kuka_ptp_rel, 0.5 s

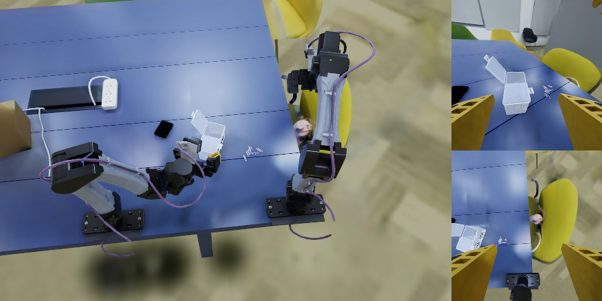R joints -13 77 98 -83 -6 -10, 275 -356 305, 48 0 -88, -2 -100 -1, 93. L joints -81 80 24 37 -46 -23, 169 -10 145, 81 -54 -22, -52 -84 16, 92. Camera -470 -26 1196, 51 -5 -86, -9 -100 0

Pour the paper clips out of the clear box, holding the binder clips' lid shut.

END
